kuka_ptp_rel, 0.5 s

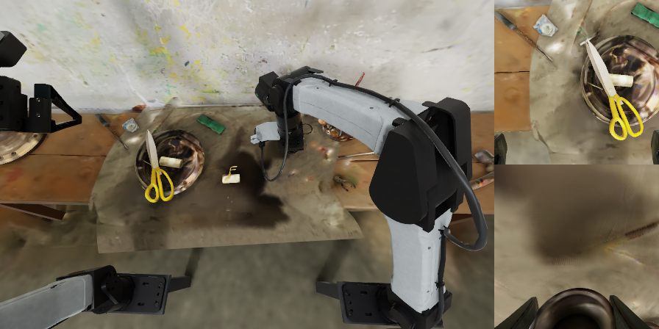R joints 32 130 110 -69 15 -58, 400 -110 51, 15 -22 -96, 99 3 15, 47. L joints 12 76 98 -83 5 11, 274 357 310, 49 2 -87, 0 -100 -2, 98. Camera 58 1 555, 47 4 -88, 3 -100 -2

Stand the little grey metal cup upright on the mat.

R: PTP_REL {A1 -4.88, A2 -14.92, A3 -24.83, A4 30.02, A5 -14.15, A6 11.56}
R: GRIP(40.9)
